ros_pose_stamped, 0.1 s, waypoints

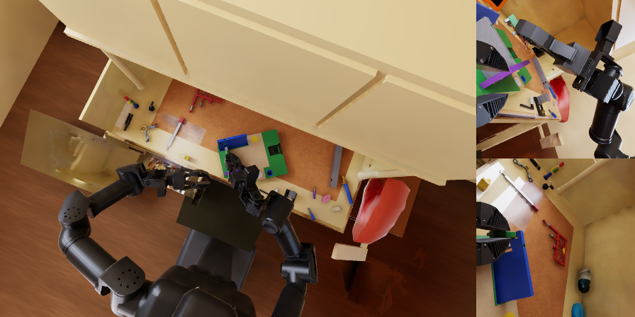R 510 121 155, 56 68 -47, 60 -72 -34, 9. L 389 176 113, 36 -93 -8, -84 -28 -46, 29. Camera 413 46 1126, 11 4 -99, 38 -93 0
right_pose: {position: {x: 0.5099, y: 0.1209, z: 0.1551}, orientation: {x: -0.831, y: -0.211, z: -0.413, w: 0.307}}
right_gripper: {position: 0.0087}
left_pose: {position: {x: 0.3891, y: 0.1757, z: 0.1130}, orientation: {x: 0.487, y: -0.548, z: 0.636, w: 0.240}}
left_gripper: {position: 0.0291}

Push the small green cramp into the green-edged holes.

right_pose: {position: {x: 0.5127, y: 0.1280, z: 0.1572}, orientation: {x: -0.830, y: -0.220, z: -0.422, w: 0.290}}
right_gripper: {position: 0.0000}
left_pose: {position: {x: 0.3942, y: 0.1795, z: 0.1085}, orientation: {x: 0.501, y: -0.539, z: 0.630, w: 0.250}}
left_gripper: {position: 0.0296}
